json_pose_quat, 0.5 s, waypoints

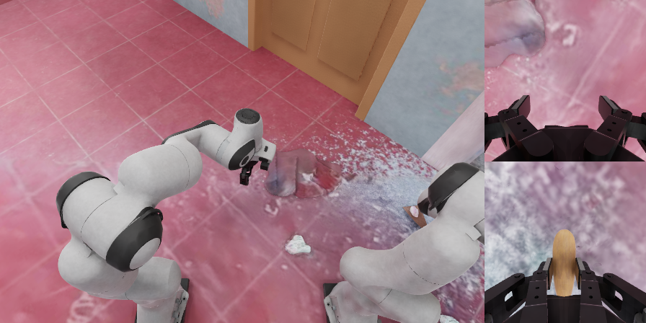R 219 -689 73, -22 -1 -98, -14 99 2, 27. L 402 34 239, 1 -1 -100, -96 27 -1, 83. Camera -146 27 1191, 53 3 -85, 3 -100 -1
{"right": {"position": [0.219, -0.689, 0.073], "rotation": [0.111, 0.072, -0.991, -0.003], "gripper": 0.027}, "left": {"position": [0.402, 0.034, 0.239], "rotation": [0.001, 0.606, -0.795, 0.008], "gripper": 0.083}}

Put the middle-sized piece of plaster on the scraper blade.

{"right": {"position": [0.210, -0.695, 0.106], "rotation": [0.218, 0.072, -0.973, 0.013], "gripper": 0.000}, "left": {"position": [0.397, 0.036, 0.241], "rotation": [0.001, 0.602, -0.798, 0.000]}}
